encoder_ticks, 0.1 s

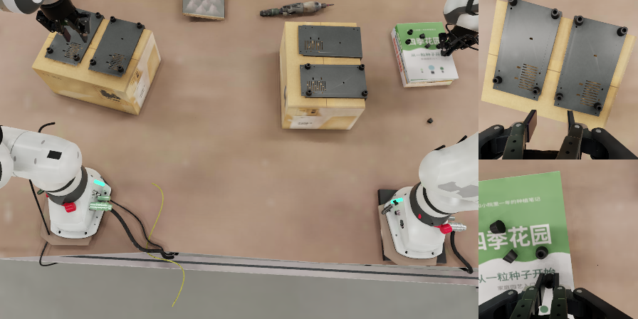R joints -8 22 -7 -122 5 144 -19, 552 -673 76, 0 0 -100, 2 -100 0, 15. L joints -9 -30 5 -148 3 118 -6, 378 509 294, 0 0 -100, 2 -100 0, 44. Camera -278 22 1205, 33 1 -94, 5 -100 1
1956,2298,1968,655,2110,3688,1833,15,1945,1711,2104,366,2085,3389,1976,44

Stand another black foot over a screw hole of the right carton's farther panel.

1996,2210,1966,619,2087,3629,1891,0,1945,1711,2104,366,2085,3389,1976,44
